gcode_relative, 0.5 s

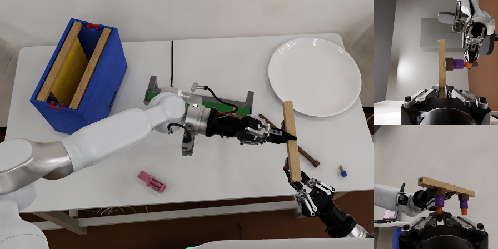R 345 -215 280, 68 66 31, 70 -72 0, 14. L 396 -213 338, -25 -97 0, -1 0 -100, 14. Camera 108 26 1081, 40 -1 -91, -2 -100 0

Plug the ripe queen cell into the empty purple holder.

T1 G91 G1 X0.2 Y0.2 Z3.4 A0.0 B0.0 C0.0 S0.0
T2 G91 G1 X0.2 Y0.0 Z0.6 A0.0 B0.0 C0.0 S0.0
